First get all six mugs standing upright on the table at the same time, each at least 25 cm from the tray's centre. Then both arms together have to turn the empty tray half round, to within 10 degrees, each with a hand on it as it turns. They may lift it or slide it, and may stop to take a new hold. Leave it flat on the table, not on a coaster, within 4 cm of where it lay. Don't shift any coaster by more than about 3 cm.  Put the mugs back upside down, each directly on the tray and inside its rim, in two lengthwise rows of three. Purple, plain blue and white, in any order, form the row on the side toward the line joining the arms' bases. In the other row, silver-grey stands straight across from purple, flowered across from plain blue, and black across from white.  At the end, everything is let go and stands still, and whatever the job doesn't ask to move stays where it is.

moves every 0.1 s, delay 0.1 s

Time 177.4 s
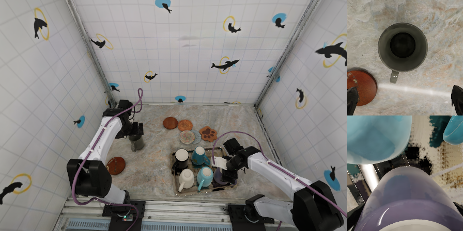C549 R562705326478597505525500597085 L441672368499596527599497514096

R506504499498501496490 L495507495496499503500
R506503499499501496490 L495507495496499503500
R506503499499501496490 L495507495496499503500
R506503498499501496490 L495507495495499503500
R506503498499501496490 L495507494495499503500
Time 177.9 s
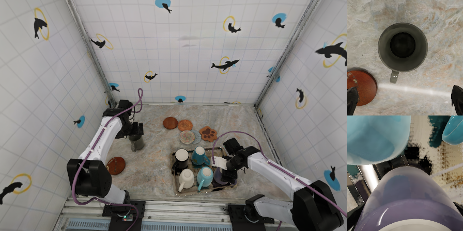C549 R561705327478597505525500597085 L441672368499596527599498514096

R506503498499501496490 L496507495496499503500
R506503498499501496490 L496505496497499502500
R506503498499501496490 L496505496497499502500
R506503498499501496490 L497505496497499502500
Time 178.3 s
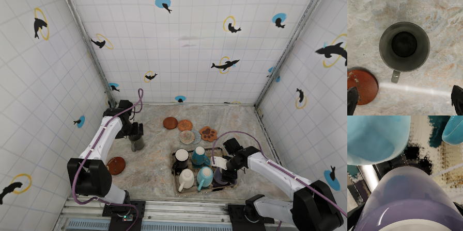C549 R561705327478597505525500597085 L441673367498596526599498514096

R506503498499501497490 L497505496497499502500
R506503498498501497490 L497505496497500502500
R506503498498501497490 L497505496497499502500
R505503498498500497490 L497505496497499502500
R505503498498500497490 L497505496497499502500
R505503498498500497490 L497505496497499502500
R505503497499500497490 L497505496497499502500
R505503497499500497490 L498505496497500501500
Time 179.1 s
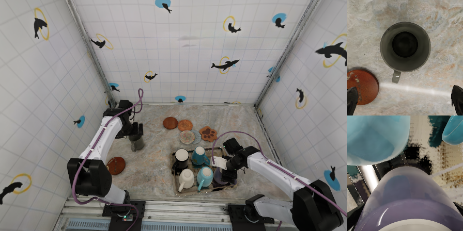C549 R561705327479598505525500597085 L440673367497596526599499514096

R505503497499500497490 L498505496
R505503498499500497490 L499504497
R505503498499500497490 L499503498
R505503498499500497490 L499503498
R505503497499500497514 L499515506500498500500
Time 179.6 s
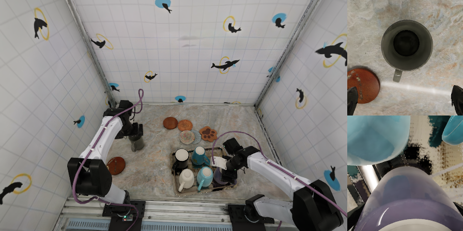C549 R561705327479598505525500597085 L440673367496597525599500514096

R505503497499500497512 L499526515502497499500
R505503498499500497511 L498536516502496499500
R502500497 L497538518503495499500
R503483491496501500500 L497533519504494499500
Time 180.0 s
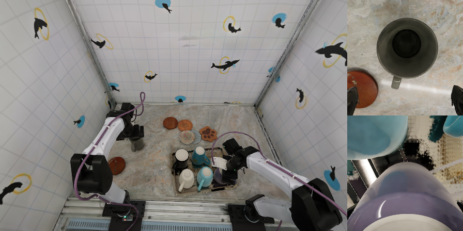C549 R563706327482598505526500597095 L440681368496597523599501515096

R506469484493502500500 L496531520504494498500
R500443495498509506500 L496531520504494499500
R493423506505516512500 L495532519503495499500
R483425509509523520500 L495531520503496499500
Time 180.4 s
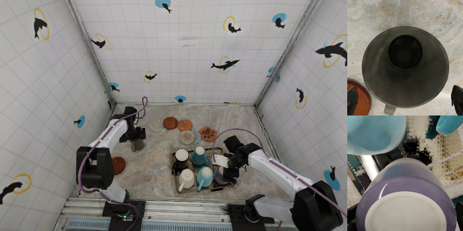C549 R564698328482598506530499595095 L440690372496597522599500517096

R475437506509528527500 L493530521503497499500
R471453501504529532500 L493527519502497500500
R467459505504529536500 L492524517502497500500
R462461510504527540500 L492516512502497500500
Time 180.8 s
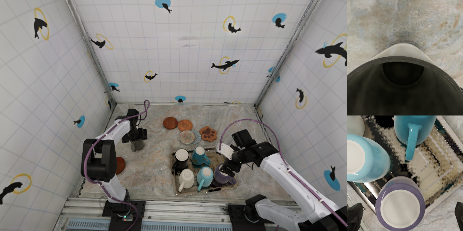C549 R559682332468591525555496584095 L440699376496597522598501518096

R460463512504525543500 L492509508502497500500
R457460513502521546500 L492505505502497499460
R455456514503518549500 L493504504502497499460
R455452514502513550500 L494504503501498499460
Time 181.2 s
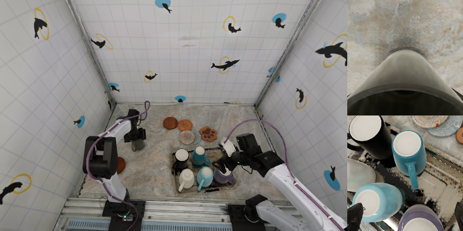C549 R551676336449576540574516565095 L440701378495597522598501518079

R455448513501510551500 L495504503501498499460
R456445513500505551500 L496491495498498499460
R458444510500501550500 L497478488495498499490
R461444508500497547500 L503452496500496495490
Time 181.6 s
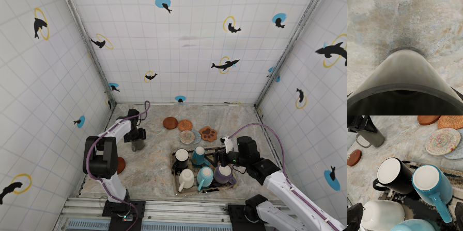C549 R541672341429552548571549551095 L440701377495598521598501518080

R462444505500493544500 L509427507507494491490
R464446504500490540500 L520415512517490481490
R467447501500488538500 L528412508524487473490
R470448500500486535500 L535423496525485465490
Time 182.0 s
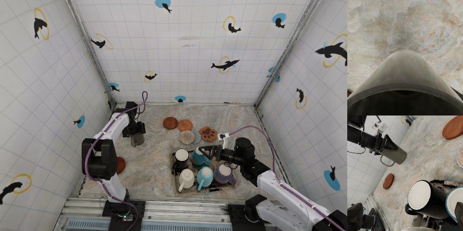C549 R532666345416527547549575545095 L442686379500597524597494523080

R472450498500484533500 L538432493525485460490
R474454496500483529500 L540445493523487457490
R475458494500483526500 L541452496523490455490
R479464494501484521500 L543450501523493453490
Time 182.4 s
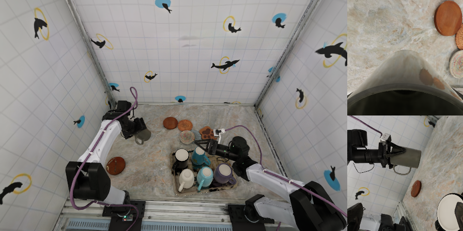C549 R524662349408507539523589539095 L451671373525588541586461533080

R481468495502486517500 L544442504525496451490
R488467494505489512500 L545434504525500450490
R491465492508491509500 L546428503525505449490
R495465492510493507500 L547425499524510450490
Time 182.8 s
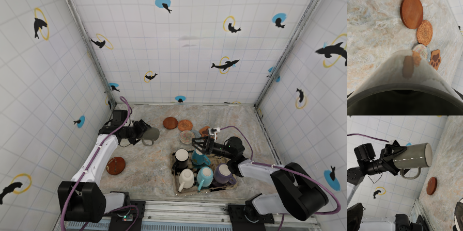C549 R520662351405499532509594532095 L462666368551569551560429536080

R495470492510494506500 L548423494523515451490
R496474493509495505500 L548423489520521454490
R496475493509495504500 L548423484519525457490
R496477494509495503500 L547426480517529463490
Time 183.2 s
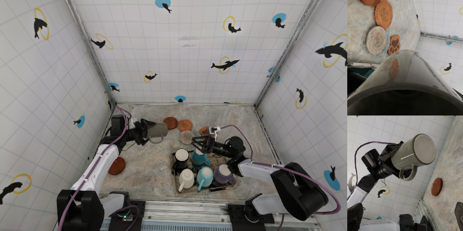C549 R520659350405496531506594533095 L473658367576540551526409532080

R496478494509495503500 L545433476515531469490
R496478494509495503500 L538443478513529476490
R496478494509496503500 L530454481512526482490
R496478494509496503500 L519464483512519488490
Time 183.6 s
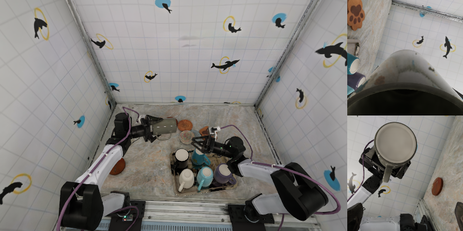C549 R520659350405496530506594534095 L486647364593513533504404529080

R496478495509496503500 L511469485513513492490
R496478495509496503500 L505491485502509495490
R496478495509496503500 L503513485491507498490
R497478495509496503500 L503514486491507498490
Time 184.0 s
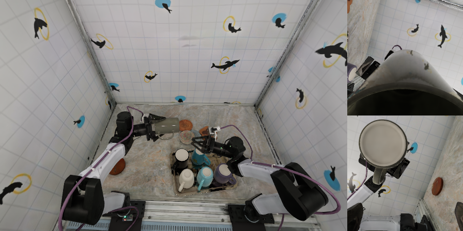C549 R520659350405496530506594534095 L488646363596510528501405531080

R496478495509496503500 L502507488495506498490
R497480495508496503500 L502495489502506497490
R498482495507497503500 L503487490506506497490
R498483495507497502500 L503486490507506497490
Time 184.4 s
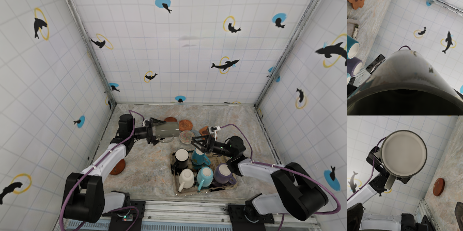C549 R519658350404494529505593535095 L488653362595514526502409542080

R498484495506497502500 L503485490507506497490
R498484495506497502500 L502485490507506497490
R498484495506497502500 L503485490507506497490
R498484495506497502500 L503484491508506497490
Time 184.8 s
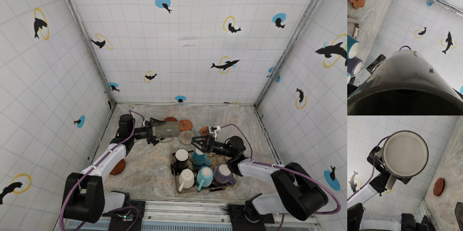C549 R519658350404494529505593536095 L488653362595515526502410543080

R498484495506497502500 L503484491508506497490
R498484495506497502500 L503484491508506497490
R498486496506498502500 L503484491508506497490
R499488496505498502500 L503484491508506497490
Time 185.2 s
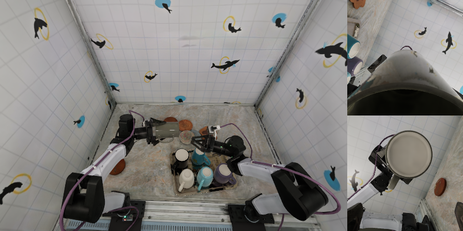C549 R519656350404493527504593537095 L488653362595515526502410543080

R500492497504499501500 L503484491508506497490
R501493498503500501500 L503484491508506497490
R501494499503500501500 L502484491508506497490
R501494499503500501500 L502485493508505497490
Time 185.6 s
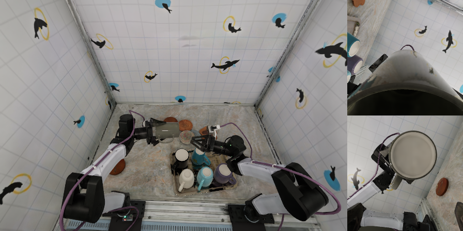C549 R519655349404492526503592538095 L489653361596514524503410543080

R501494499 L501486495508503498490
R501495499 L500488497507502498490
R501495499 L500489497506501499490
R501495499 L500490498506501499490
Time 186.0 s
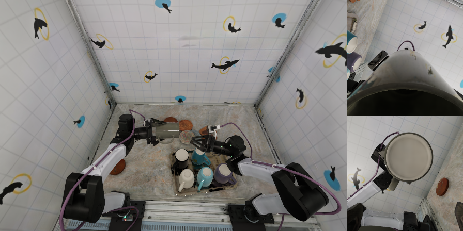C549 R519655349404492526503592539095 L489651360597512522502409541080

R501495499 L500491498505501499490
R501495499 L500491498505501499490
R501495499 L500491498505501499490
R501495500 L500491498505501499490
R500496500 L500491498505501499490
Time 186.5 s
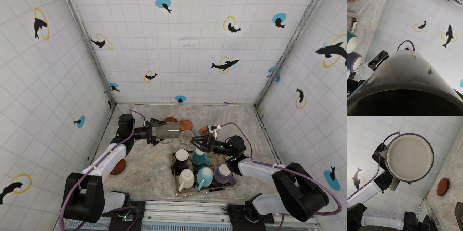C549 R519654349404491526502592539095 L489651360597512521502409541080

L500491498505500499490
L499492499504500499490
L499494499503500499490
L499496499
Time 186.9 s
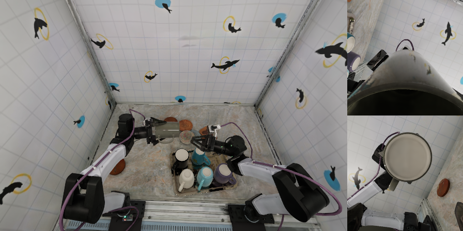C549 R519654349404491526502592540095 L489650360597511521502407538080

L499498499
hold
hold
hold
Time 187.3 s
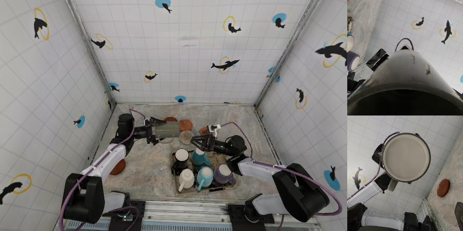C549 R519654349404491526502591540095 L489649360597510521502407537080

hold
R491501505500502499500
R481502509500503499500
R473504512499503498500
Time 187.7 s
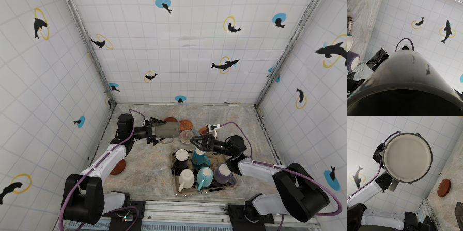C549 R517652348404490524501590543095 L489649359597510521502407537080

R470512518495505496500
R470519520492506495500
R469521520491506494500
R470521521492505494500
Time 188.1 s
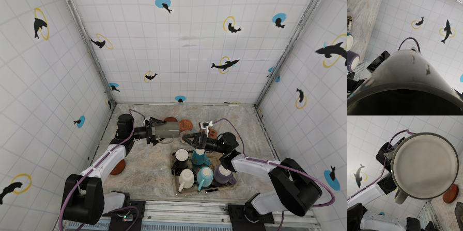C549 R507648349403488522500589546095 L489649359597510521501407537080

R470520523492505494500
R473517526493505494500
R474514528493504495500
R480511529494504496500
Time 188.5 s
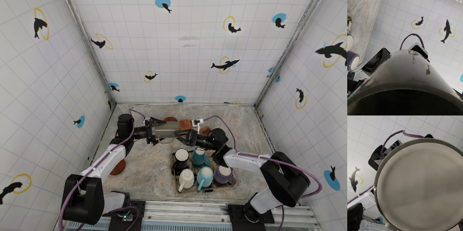C549 R498648353403490523501590544095 L489649359597509521501407536080

R484510529495504497500
R491512521495504497500 L500502501
R495516515495504496500 L500502501
R498518511495504496460 L500502501
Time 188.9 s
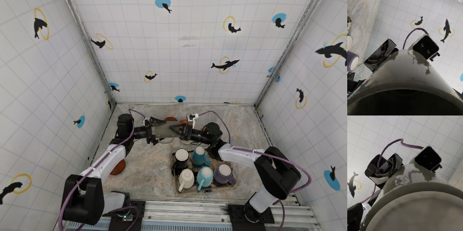C549 R493646359403490523502590544096 L489648359597509521501406535080

R498519511495503496460 L500502501
R499514509496502498460 L500504503
R499513508497502498460 L500504503
R499513508497502498460 L499504503
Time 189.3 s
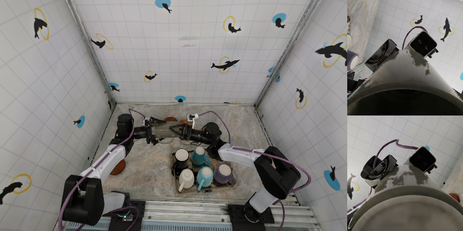C549 R493647359403492525503590543078 L489648359598509520501406535080

R499509507497502500490 L499504503
R500505506498501501490 L499504503
R500505506 L500504503
R500505506 L500504503
R500506507 L500504503
R500506507 L499504503
R499505505 L500504503
R499505505 L500503502
R499505505 L500503502
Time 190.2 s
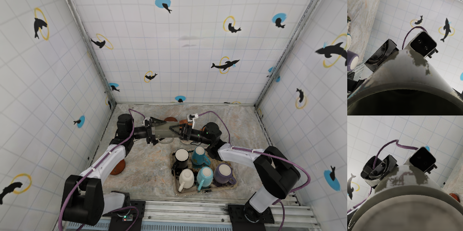C549 R493647360403492525503590543078 L489648359597509520501406535080

R499505505 L499503503
R499505505 L500503502
R499505505 L500503502
R500505505 L500503502
R499505505 L500503502
R499505504 L500503502
R499504504 L500503502
R500504504 L500503502
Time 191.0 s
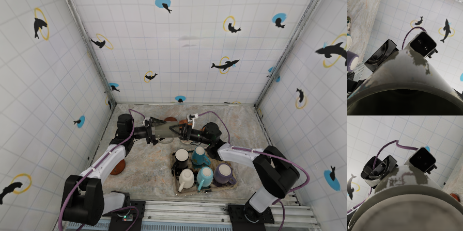C549 R493647360403491525503591542078 L489648359597509521501406535080

R500504504 L500503501
R500504504 L500503502
R499504504 L500503502
R499504504 L500503502
R499504503 L500502501
R500504503 L500502501
R500504503 L501502501
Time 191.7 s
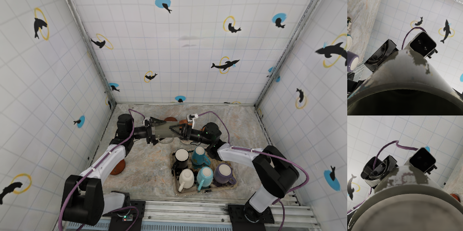C549 R493648360404491525502591542078 L489648359597509521501407536080

R500504503 L501502501
R499504503 L500502501
R499504503 L500502501
R499504502 L500502501
R499503502
R500503502
R500503503
R500503503
R499503502
R499503502
R499503502
R500502502
R500502502
R500502502
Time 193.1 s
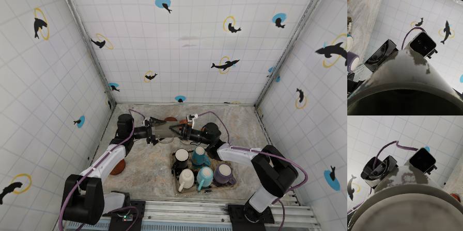C549 R493648360404491525502591541078 L489649360597510521501407537080

R500502502
R500501502
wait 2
L500499500500500500517
L500499500500500500517
L500499500500500500515
R501496500
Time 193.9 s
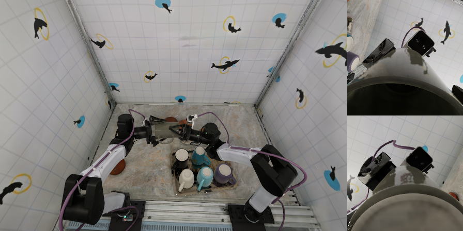C549 R493650361403493525504592540078 L489649360597510521501407537095

R501493499
R501493499
R512501501502501498490 L494503494499503502500
R524509502502502495490 L487508489498505504500
R541513501506507487490 L474505490499505503500
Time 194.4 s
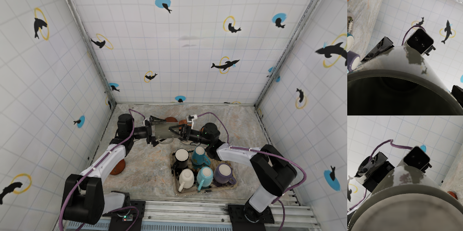C549 R493651361404494526505592539078 L489649359597511520503407537095

R555515499510511480490 L462501493500503502500
R555513493514511474490 L451496501502498499500
R549513491516509471490 L446497506501494497500
R543514491516507468490 L452506504497491496500
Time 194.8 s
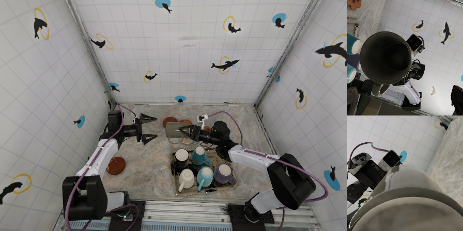C549 R508654363407509537525586543078 L475647362596512524504406533096

R543518492516506466490 L460508503495491496500
R543517493515503463490 L479506498496495497500
R543510494516500462490 L491504496497499497500
R544502493517496462490 L499503495497501497500
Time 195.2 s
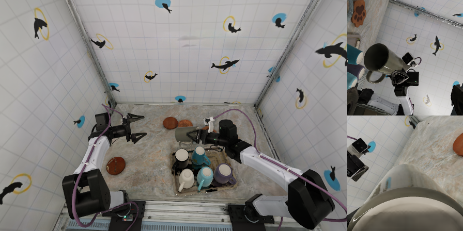C549 R520661362418535544555568549078 L463648365593511534499406534096

R545500491517492461490 L500503496497501498500
R546502489514488460490 L500503496497501498500
R546504488511485459490 L500503496497501498500
R546505487507481460490 L500503496497501498500
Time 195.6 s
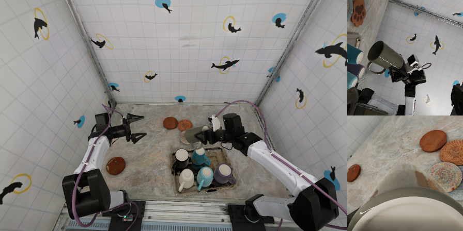C549 R533661362434558547573536559078 L463648365593510534499406533096

R546510486503478460490 L500503496496501498500
R545516486498475461490 L500503497496501498500
R545519484494472462490 L500503497496501498500
R544518484491469465490 L500503497497501498500
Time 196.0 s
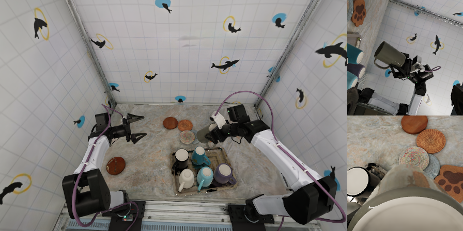C549 R545661363452578541569505572078 L463648365594511534499406533096

R543515484490467468490 L500503497497501497500
R538519488490468472490 L500502497497501497500
R534524492490469476490 L500503497497501498500
R523543484488475482490 L500503497497500498500
